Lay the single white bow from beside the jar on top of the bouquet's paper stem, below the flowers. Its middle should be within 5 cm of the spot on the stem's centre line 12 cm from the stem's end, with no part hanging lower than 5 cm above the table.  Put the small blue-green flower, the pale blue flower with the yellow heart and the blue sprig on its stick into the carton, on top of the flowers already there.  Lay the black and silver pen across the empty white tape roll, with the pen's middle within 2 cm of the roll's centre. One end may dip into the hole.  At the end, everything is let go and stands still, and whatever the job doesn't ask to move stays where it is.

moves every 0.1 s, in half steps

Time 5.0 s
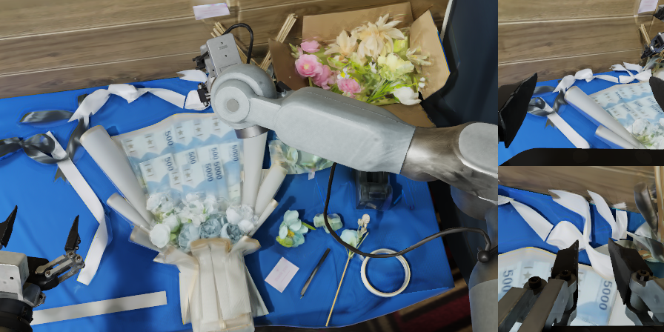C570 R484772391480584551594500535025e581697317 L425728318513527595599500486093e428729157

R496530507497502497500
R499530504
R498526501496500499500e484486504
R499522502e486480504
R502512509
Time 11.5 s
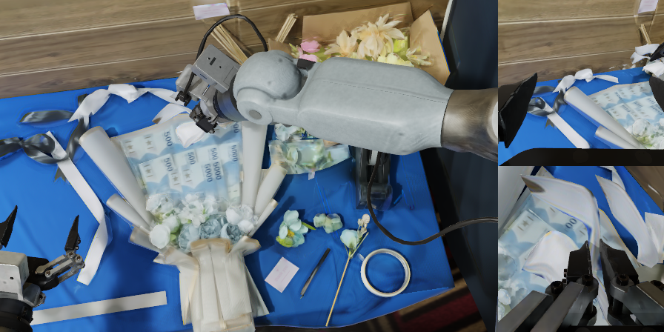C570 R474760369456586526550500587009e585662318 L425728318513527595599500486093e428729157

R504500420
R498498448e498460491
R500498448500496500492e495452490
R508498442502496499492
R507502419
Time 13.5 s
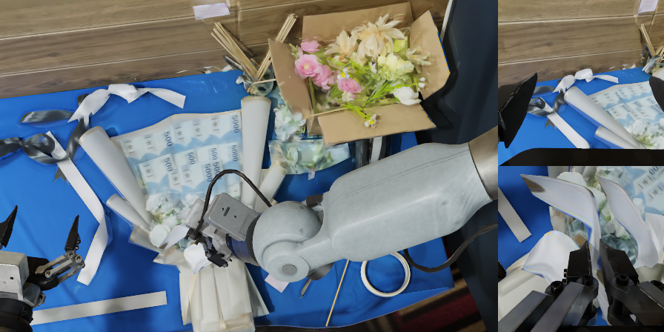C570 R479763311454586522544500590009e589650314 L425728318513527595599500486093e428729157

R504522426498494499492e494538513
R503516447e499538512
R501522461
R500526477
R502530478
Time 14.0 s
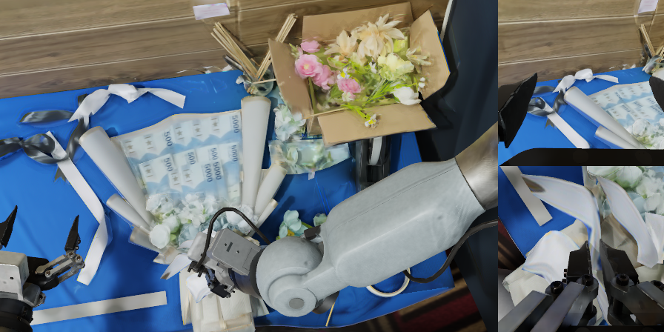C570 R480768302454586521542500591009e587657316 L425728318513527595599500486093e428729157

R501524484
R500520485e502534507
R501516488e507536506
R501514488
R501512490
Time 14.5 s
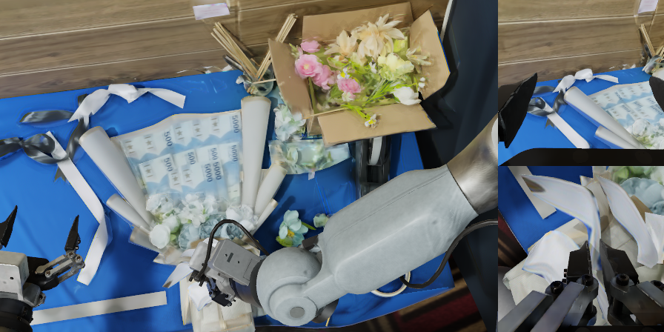C570 R480772299454586521542500591009e586663318 L425728318513527595599500486093e428729157

R501514490
R501512490
R500508494e504518501
R499504496e506514502
R501502496
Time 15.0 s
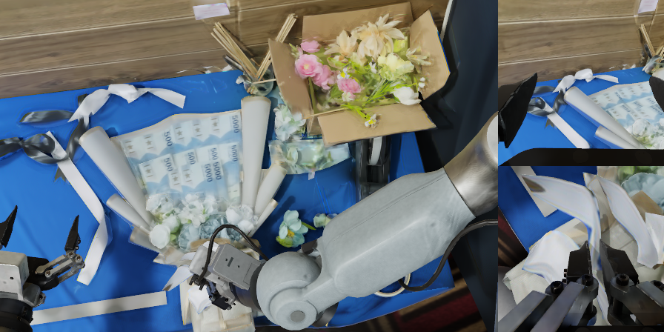C570 R480774298454586521542500591009e586666318 L425728318513527595599500486093e428729157

hold
hold
R501502498500498500518
R501502498500498500518
R500502500500500500514
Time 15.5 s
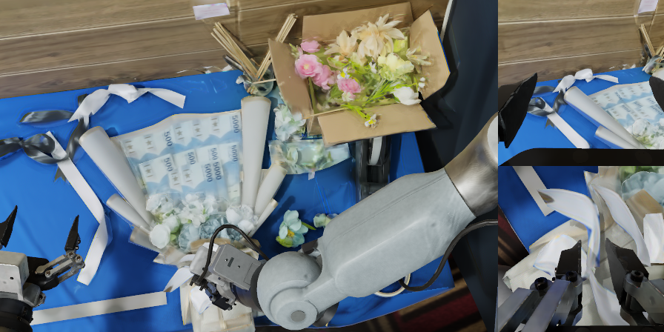C570 R480774298454586521541500591022e587666318 L425728318513527595599500486093e428729157

R500500500500500500505
hold
hold
hold
R521458492
R543418481
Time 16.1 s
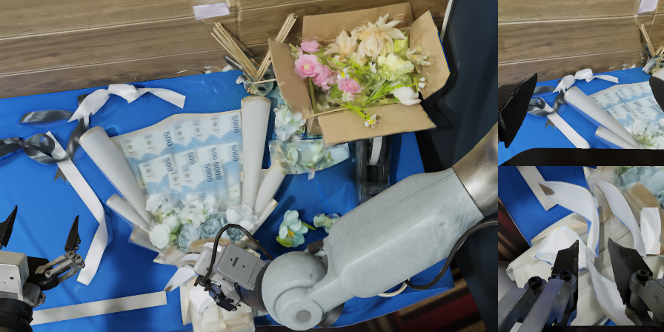C570 R482772297455587520542501591025e588664317 L425728318513527595599500486093e428729157

R551406502
R557420525e608460456
R563428541e613468447
R562428539
R535454524
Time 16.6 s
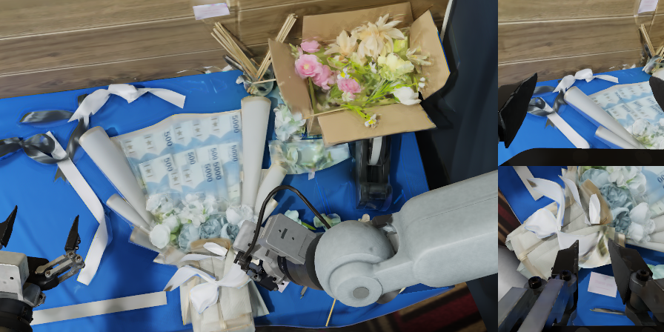C570 R498751303454587520541501591025e614653306 L425728318513527595599500486093e428729157

R508482509
hold
hold
hold
hold
R521514512498498493530
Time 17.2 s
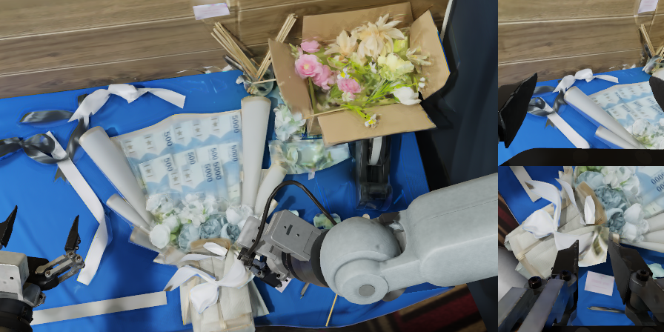C570 R499751303455587520541501591028e616652304 L425728318513527595599500486093e428729157

R545532525494498486530
R555538541493502481522
R554538543493502481508e495466490
R553538540494500484500e488460490
R557538541495500482500
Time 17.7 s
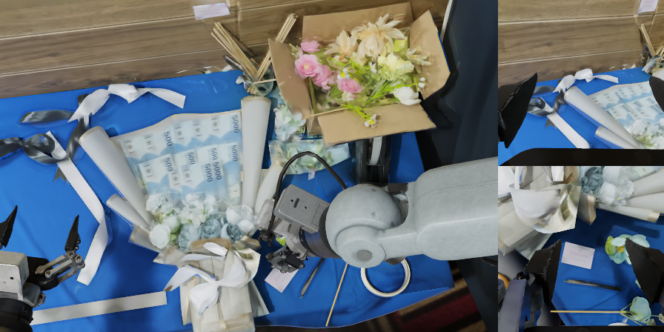C570 R512760310468594513539501592054e616647302 L425728318513527595599500486093e428729157

R558540537493500481500
R555538541493500481500
R554540536493500481500e462460504
R555538541495500482500e449448504
R557538541495500482500
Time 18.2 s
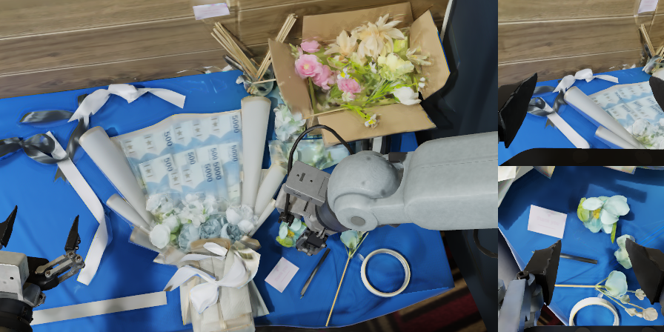C570 R526770318483598506538501593054e610641303 L425728318513527595599500486093e428729157

R555536541495500482500
R534524526497500489500e453468503
R528518525499500489500e456470502
R529516521499500489500
R529518521498500491500
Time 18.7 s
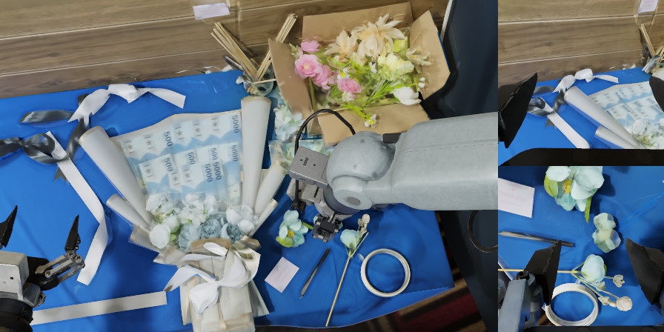C570 R534775323493600503537500593054e601636304 L425728318513527595599500486093e428729157

R523516515498500493500e458478502
R519516512498500493500e446468501
R518508516500500494500
R515508515
R513508512499500496500e455478497
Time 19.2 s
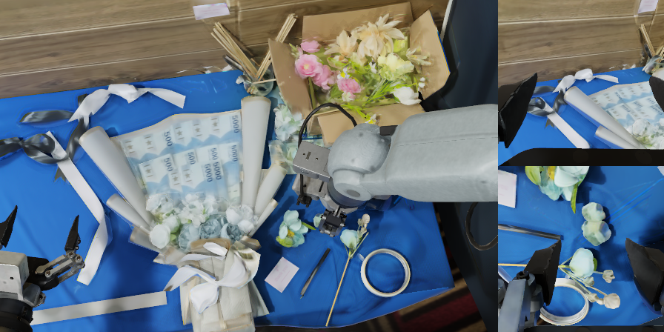C570 R538778325497600500537501593054e594632304 L425728318513527595599500486093e428729157

R514510508e438472497
R516506515502498494500
R511504512
R503502505e485494500
Re488496499
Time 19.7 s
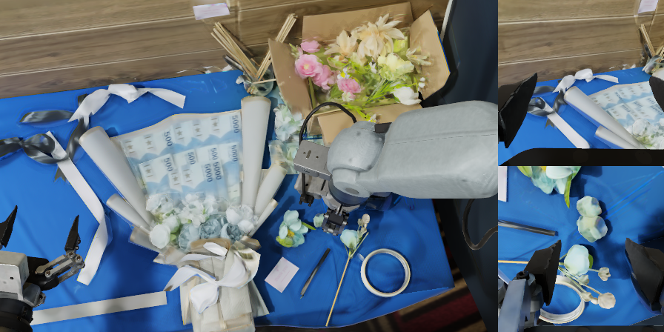C570 R540780326499600500537500593054e586629304 L425728318513527595599500486093e428729157

R501500502
hold
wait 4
R501526502500492500500
R499546502498484499500
R502554492496484499500
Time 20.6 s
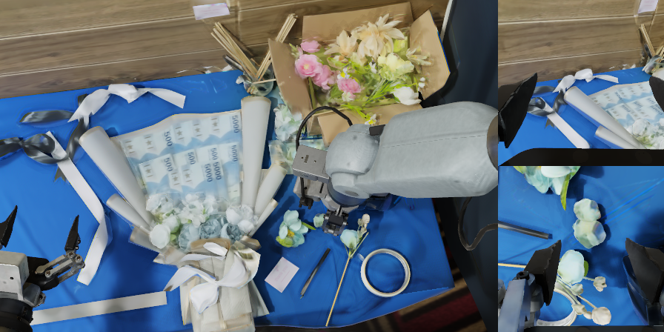C570 R540785327499600500530500596054e583632306 L425728318513527595599500486093e428729157

R501530496498492499500
R503524497e481510509
R501526498e481512509
R504530495500498500500
R501524496
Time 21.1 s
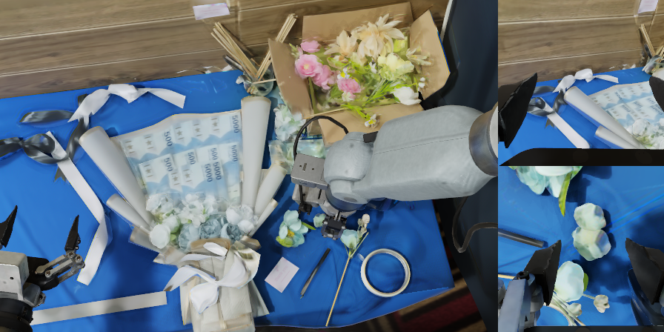C570 R540791327499600500527500596054e580636309 L425728318513527595599500486093e428729157

R501520496
R501518498498498499500
R501518498
R501518498
R501514496
